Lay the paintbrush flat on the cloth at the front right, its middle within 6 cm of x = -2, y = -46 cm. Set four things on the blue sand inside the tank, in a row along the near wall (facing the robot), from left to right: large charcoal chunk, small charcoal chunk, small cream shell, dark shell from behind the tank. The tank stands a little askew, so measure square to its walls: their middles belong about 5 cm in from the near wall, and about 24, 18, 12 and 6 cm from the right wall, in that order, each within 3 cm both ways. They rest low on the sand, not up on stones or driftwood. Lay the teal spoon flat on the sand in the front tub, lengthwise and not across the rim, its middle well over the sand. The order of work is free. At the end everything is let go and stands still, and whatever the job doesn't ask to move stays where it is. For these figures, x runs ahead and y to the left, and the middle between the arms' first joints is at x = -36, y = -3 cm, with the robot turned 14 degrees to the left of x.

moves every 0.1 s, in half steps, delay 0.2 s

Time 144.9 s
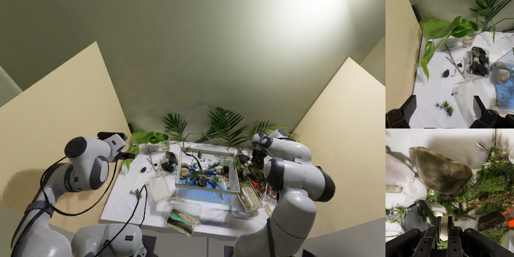C547 R620762405480598501514504401014e597633309 L415684361505588547600497494088e420637211

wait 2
R503486500500500497490
R502470499
R488442489502488496490
R472418477502478496490
R449400463503464495490
R431390452505454496490
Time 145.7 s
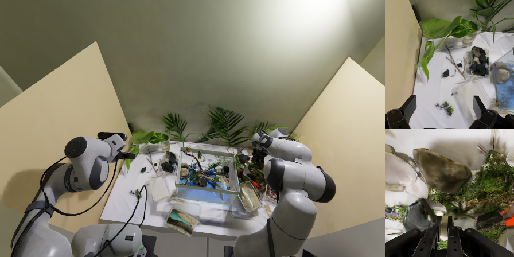C547 R620758404482598501517504402014e595631307 L415684361505588547600497494088e420637211

R421388444505446496490
R417390439505444496490
R419394438503442495490
R419396438503442495490
R420398440502442496490
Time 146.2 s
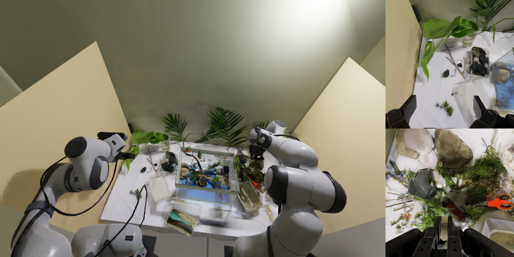C547 R609739398485599498544505410014e588621295 L415684361505588547600497494088e420637211

R422398441502442496490
R420400442502442496490
R418404447502440496490
R413412446502440496490
R407418449502440496490
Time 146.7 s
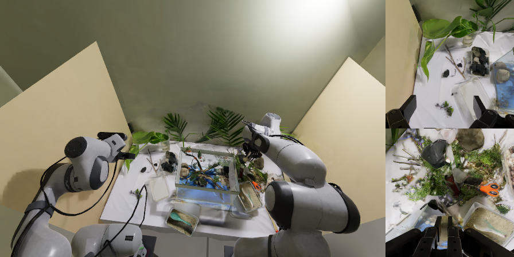C547 R594720388490599495572504431014e581614280 L415684361505588547600497494088e420637211

R407442454500446497490
R408462459500450497490
R414478466499456498490
R420506467499456498490
R424526468497456497490
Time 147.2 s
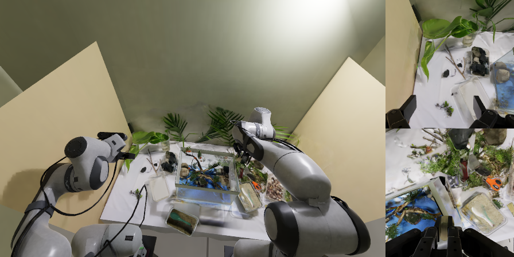C547 R576707379494600492591502458014e576611267 L415684361505588547600497494088e420637211

R432536472499460498490
R437548473499458498490
R440556478500456500490
R447554482502460499490
R447560482503460500490
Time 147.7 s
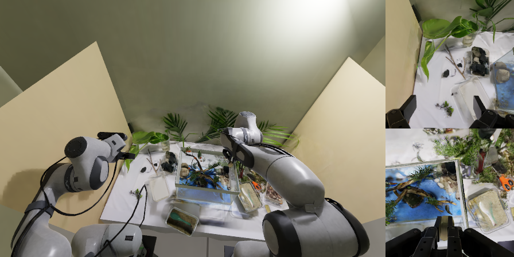C547 R562712371498599488598500481014e573610264 L415684361505588547600497494088e420637211

R447566482501458502490
R451564484501460502490
R451570484500458500490
R450574485500458500490
R450572488500460503490
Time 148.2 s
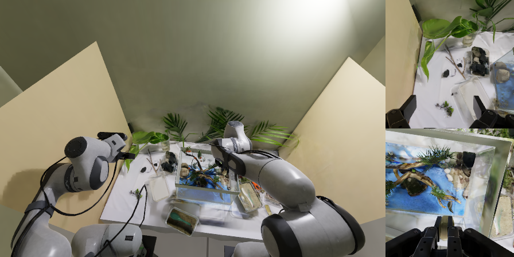C547 R553723364501599486600499505014e572610264 L415684361505588547600497494088e420637211

R447576488498458504490
R447580488498458504490
R450576491497460503490
R447578488497460503490
R444580488497458503490
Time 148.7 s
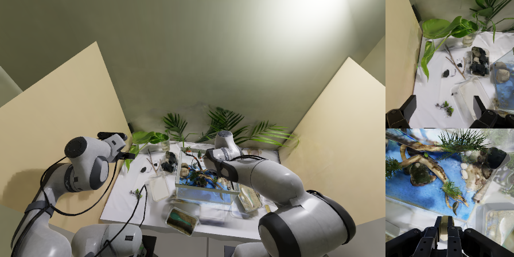C547 R546736358505599484596500528014e571611268 L415684361505588547600497494088e420637211

R445578489497460505490
R451586490497464505490
R458592492497468505490
R467578499498476504490
R476576503500484506490
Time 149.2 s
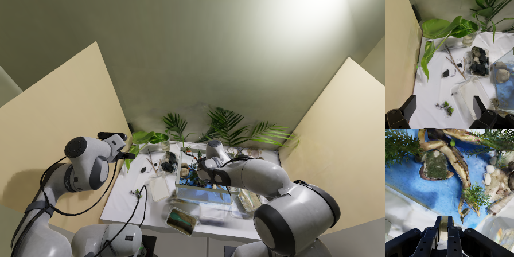C547 R539749352509598483587501549014e569613275 L415684361505588547600497494088e420637211

R483570507500488506490
R488564511500492506490
R489552512501494504490
R489546515502496506490
R490538516502498506490
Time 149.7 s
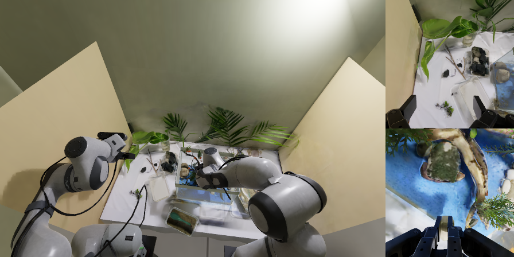C547 R537761349510598482583502556014e568615283 L415684361505588547600497494088e420637211

R493534517
R493530517
R492524518
R490524516
R490524516
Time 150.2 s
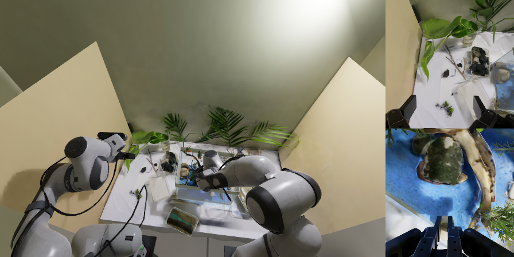C547 R538767349510598482582503557014e568617287 L415684361505588547600497494088e420637211

R492526515
R490522516
R490518516
R489514518
R489510518
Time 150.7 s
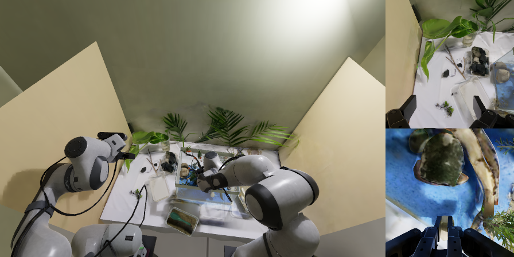C547 R538770348510598481582503558014e568617289 L415684361505588547600497494088e420637211

R489508518
R489508518
R489508518
R489508518
R490508516
R492506512
R494504511
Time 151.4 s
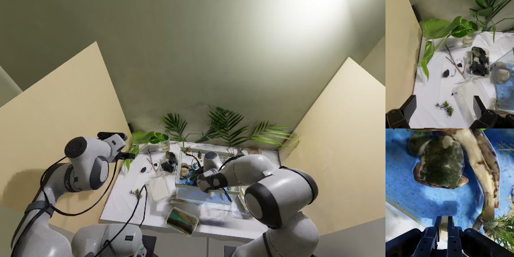C547 R538770349509598482582503558014e568618290 L415684361505588547600497494088e420637211

R496502511
R496500511
R498500510
R498500510
R497500508
R498500507
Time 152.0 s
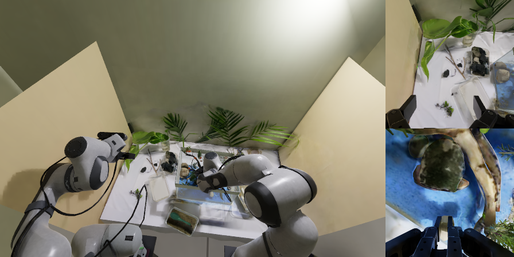C547 R537771350508598483582503558014e568618291 L415684361505588547600497494088e420637211

R498500504
R498500504
R498500504
R498500504
R498500504
R498500504
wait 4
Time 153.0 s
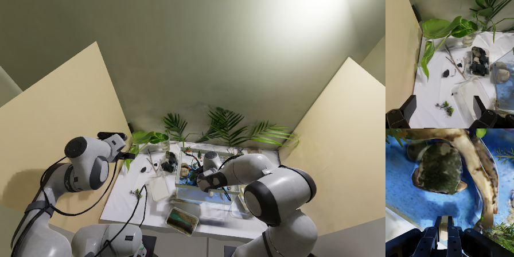C547 R537771351508598483582503557014e568619291 L415684361505588547600497494088e420637211

hold
hold
R500496497499500498518 L499518508496502501500
R500496497499500498518 L500538516491506505500
R502496499499500498518 L501564528485510508489
R502496499499500498510 L500584540482514510489
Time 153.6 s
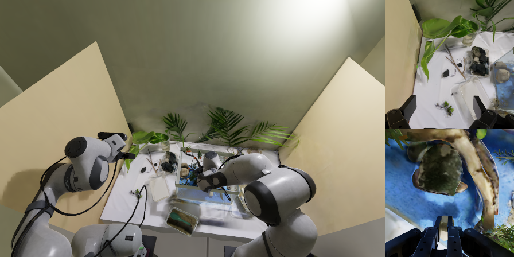C547 R537771351508598483582503557018e568619292 L415684361505588547600497494088e420636212

R503496497 L501580544485514510492
R500482497 L501586547482514510492
R497466500 L500588548481516512492
R494454500 L498588549481516512494
R494428500 L498588555481518512492
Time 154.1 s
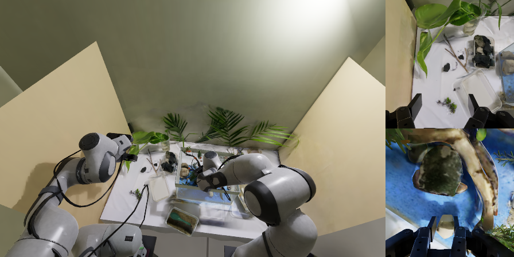C547 R536771351508598483582503557032e568618291 L416698365504593536599500489072e420627222

R495408497500504500500 L498588558480518510492
R493396495 L498588558480520510495
R505388490504510502500 L495588558480520510493
R517386485504516502500 L495588558478520509493
R528386481507520502500 L493588559478518509493
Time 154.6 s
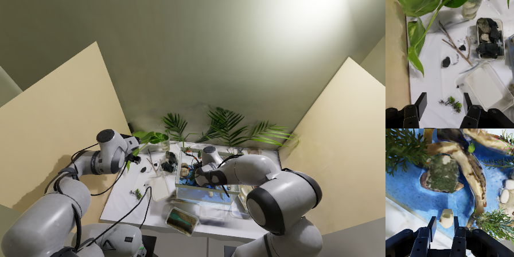C547 R535760353509598483583501555032e568616285 L417714372501597524598504480061e419616241

R524414479505516503500 L493566549484514506500
R532418472505520503500 L493566549487514506500
R538420467505526503500 L493568549487514506500
R545414466508530503500 L494576551487516506500
R537430470508526503500 L493562543488514505500
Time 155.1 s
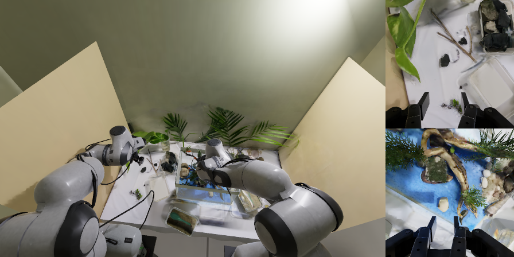C547 R539743354508599486588499547032e569612270 L417728378499599511596504472053e419611263

R539426468508526503500 L493568546490512504494
R541424464507528505500 L493572549490512504494
R546418465508530506500 L492578552490514504500
R536434468508524506500 L494564542491512502500
R540432467508522506500 L494564542491510502500
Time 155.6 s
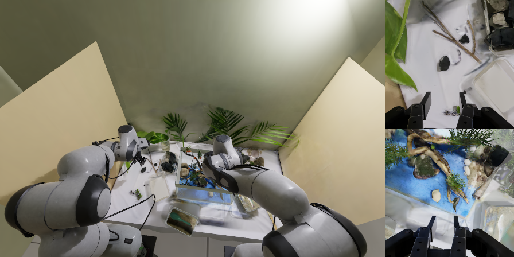C547 R546730353507599489595496531032e570610257 L417740383497600503594504465047e421611281

R543432464507522508500 L497560542493510501500
R549428465507526508500 L496562544493510501500
R539442468505520509500 L498550537496508501500
R543446467505518509500 L498544534497506500500
R549448465505516509500 L500536530499506498500
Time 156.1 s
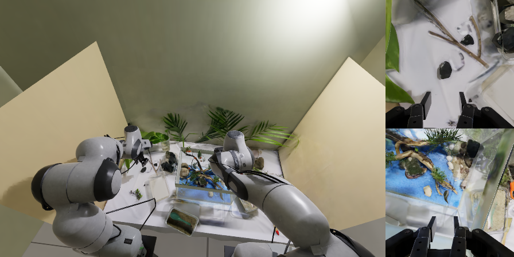C547 R556718351506600493598495517032e571611244 L416751388495600496592503461047e422614296

R558446463505518509500 L500534527499506498500
R544458469504512507500 L500524524
R552462468504510507506 L500516518
R559466467504506507506 L502508514
R573466465502504506500 L502502511
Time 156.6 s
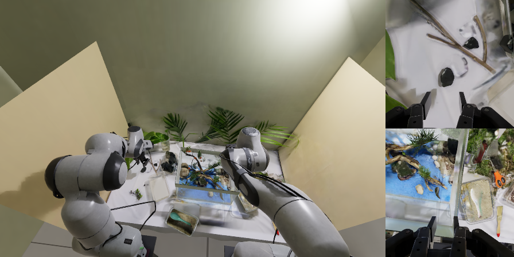C547 R567708348505600495600496505032e571613235 L416758391494600493591503459047e423617304

R561474470502500506500 L504500510
R563472469502502506518 L504500510
R566470469505502506518 L501500507
R576466468505504506515 L500502506
R558472473505502506506 L498502504
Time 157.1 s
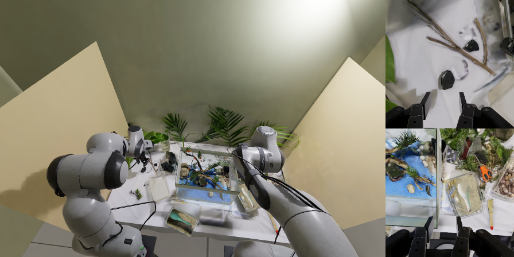C547 R579702345503600496600496498045e570615230 L416758393494600494591502458047e423617305

R554472474504502507521
R544474477502502506521
R544474480502502506518
R539474484502500506509
R532476485502498506500
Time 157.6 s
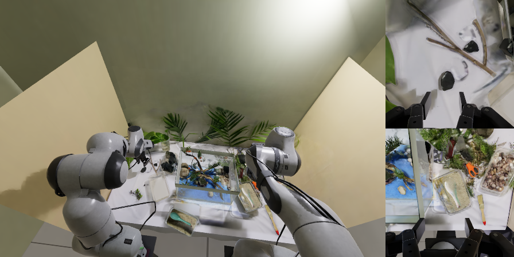C547 R591698342503600498599497490072e570616226 L416758393495600494591502458047e423617305

R519482488502496506500
R512484489502494506512
R511486491502494506512
R512486489502494506509
R514486488502496506500
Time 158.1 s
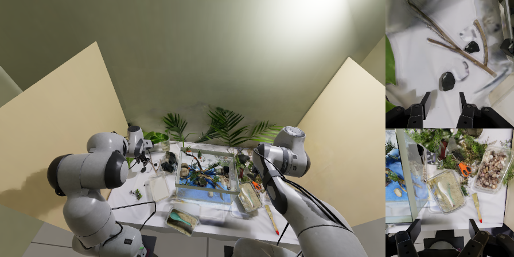C547 R597695341502600499599498485083e569616225 L416758393495600494591502458047e423617305

R514484488502496506500
R514484488502494506500
R508486491502494506500
R503490492500492506500
R499492493500492506500
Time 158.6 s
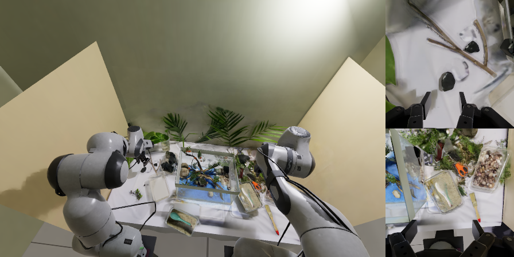C547 R601694340502600500598498483088e569617225 L416758393495600494591502458047e423617305

R496494493500490506500
R495494494500490506500
R496496495500490506500
R496496495501490504500
R496496495501490504500
R496496495501490504500
R496496495501490504500
R495496497501490504500
R495496497501492504500
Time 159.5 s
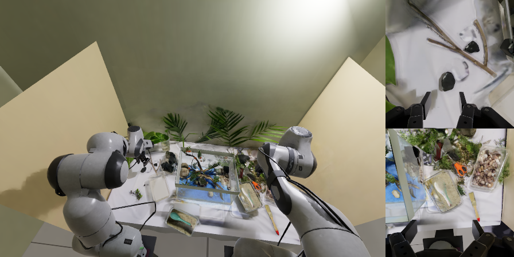C547 R601693340502600500598498483088e569617224 L416758393495600494591502458047e423617305

R493496495501496504500
R493496495501496504500
R492496497
R493496498
R493498498
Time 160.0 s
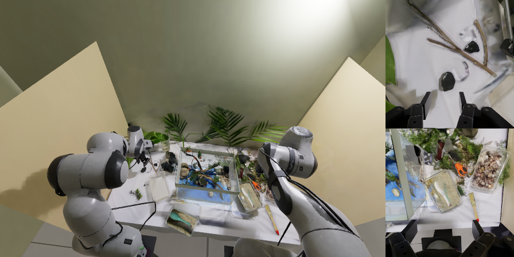C547 R602693340502600500599498485088e569617224 L416758393495600494591502458047e423617305

R493498498
R493498498
R493498498
R492498497
R492498497
R492498499
R490498501
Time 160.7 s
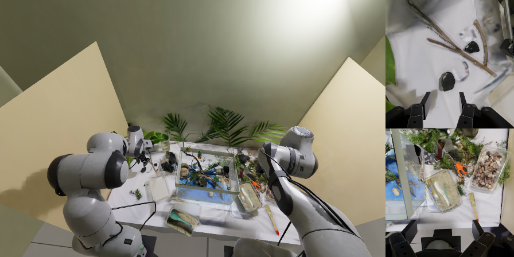C547 R602693339501600500599499486088e569617224 L416758393495600494591502458047e423617306

R490500501
R490500501
R490500501 L502522499
R490500501 L503546497500500497500
R490500501 L502568496
R490500501 L500580494
R490500501 L499578493
R493500501 L500556494
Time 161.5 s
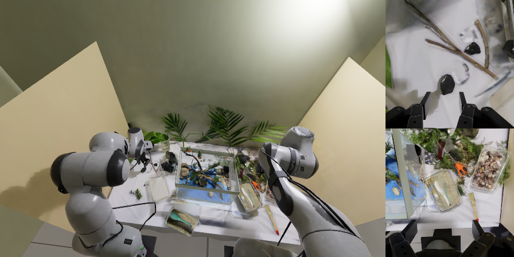C547 R602693339501600500599499486088e569617224 L416763394496600494591501458047e424619308

R496500501 L500544497
L500534497
L502530499
L502528499
L502524499
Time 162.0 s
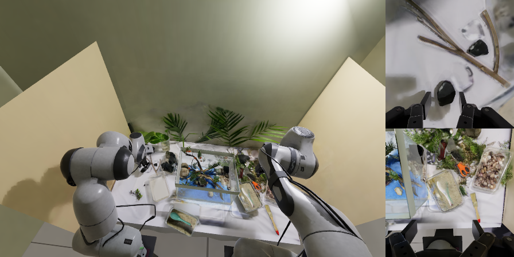C547 R601692339500600500599500486088e569617224 L416773393496600494591501458047e424623315

L502524499
L502524499
L502524499
L503520500
L503514500
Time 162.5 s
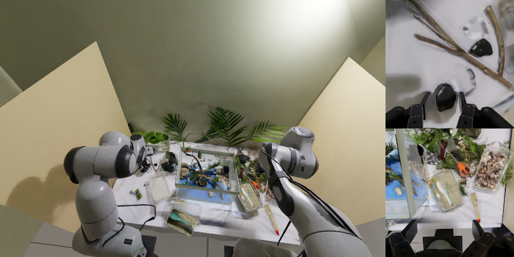C547 R601692339500600500599500486088e569617224 L416777392495600494591502458047e425624318

L503508500
L504504502
L504502502
L504504502503502497460
L504504502503502497460
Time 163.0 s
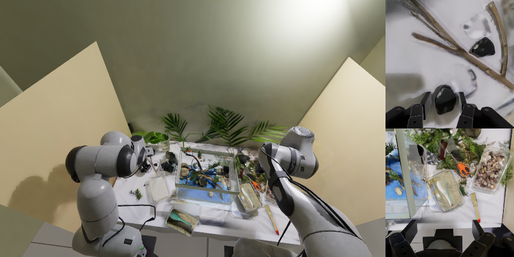C547 R601692339500600500599500486088e569617224 L415778392495600494591502458047e425625319

L503504500500500497460
L503504497500500497467
L503504497500500497476
L503504497500502497476
L503504497500502497476
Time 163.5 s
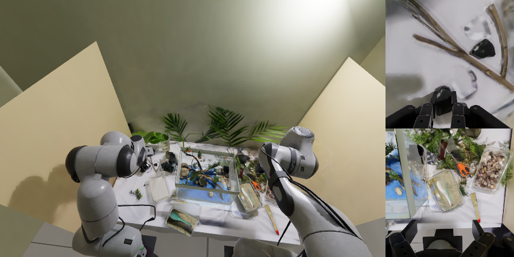C547 R601692339500600500599500486088e569617224 L415778393495600495591502458024e425625319

L503504497
L503504497
L503504497
L503504497
L503504497
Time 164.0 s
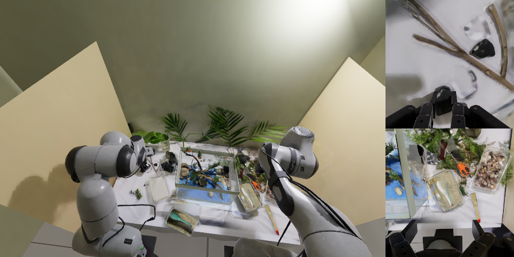C547 R601692339500600500599500486088e569617224 L415778393496600495591502458024e424625319

L503504497
L503490497
L504476499
L506448500
L506418500
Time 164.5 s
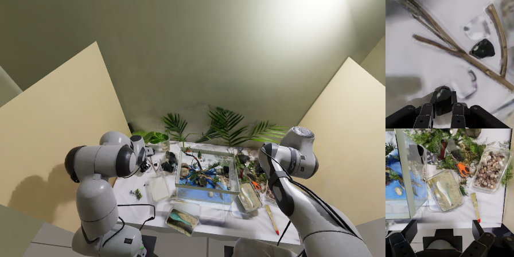C547 R601692339500600500599500486088e569617224 L416778393496600495591501458024e424625318

L510394496500498500490
L513380491
L534376478497490503490
L553376464495482504490
L578380450495470507490
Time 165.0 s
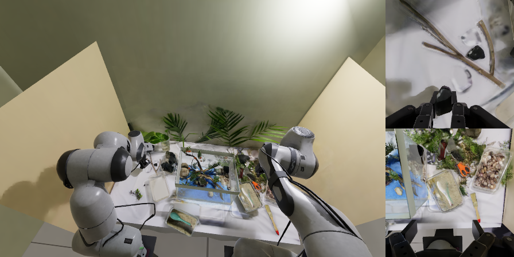C547 R601692339500600500599500486088e569617224 L417766395497600497591501458024e424620311

L595382438494464508490
L601384430495462510490
L598386427496462511490
L597388428496464511490
L592390429499466511490
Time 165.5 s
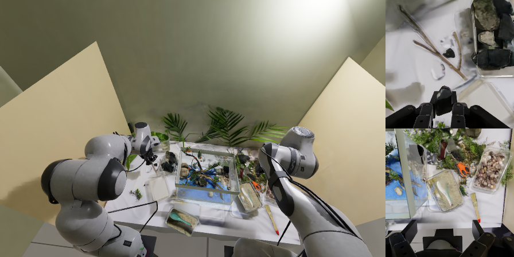C547 R601692339500600500599500486088e569617224 L433746390498600494597501474024e425614296

L593394434499470511490
L595396438499472511490
L599398443498474510490
L604398449499476508490
L609400452498478507490
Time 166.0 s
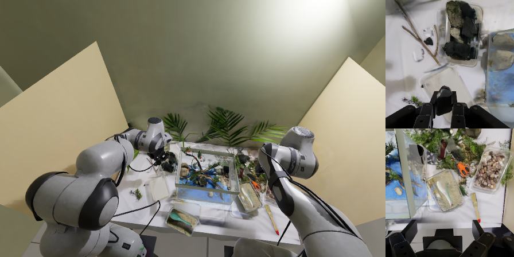C547 R601692339500600500599500486088e569617224 L454728380495600493599504490024e426611282

L612404455500482506490
L605424458498484504490
L596442461498484504490
L586458462497486505490
L556474472497488505490
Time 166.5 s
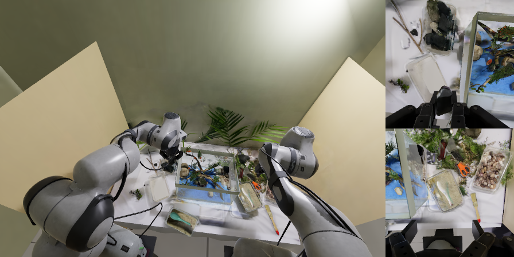C547 R601693339500600500599500486088e569617224 L476713373495600493600505498024e427610275

L554494474497488505490
L558514473497488505490
L570528468497486505490
L572546466497488505490
L568560472500488503490
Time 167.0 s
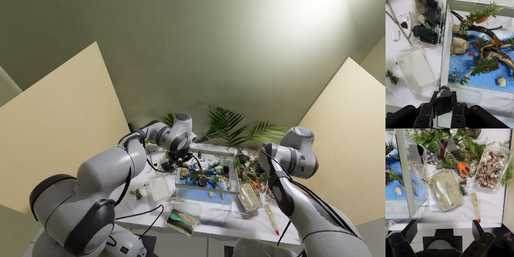C547 R601693339500600500599500486088e569617224 L488711367494599492600506502024e429610276

L562572477500488503490
L541556486501490502490
L532564485501490502490
L528568483503490503490
L531580478503490503490
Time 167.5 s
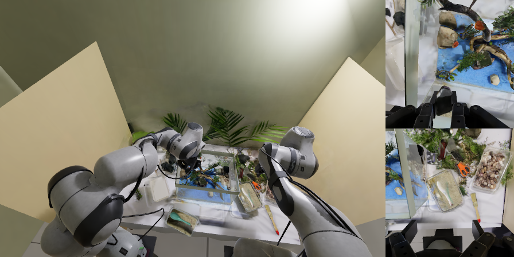C547 R601693339500600500599500486088e569617224 L500721361493599490600507505024e433611281

L524562482503492503490
L524568482503494503490
L525570483505494503490
L528580481505492503490
L521564484507494505490
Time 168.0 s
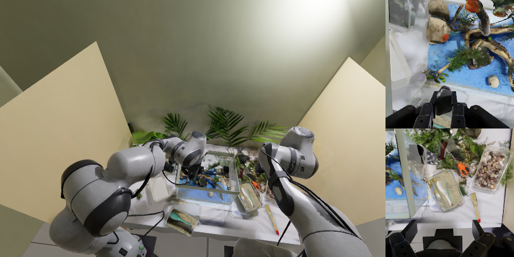C547 R601693339500600500599500486088e569617224 L505734357494599488600507506024e437613287

L519568486505494506490
L519572486507494505490
L522582486507494505490
L521592484507494505490
L518596484504496505490
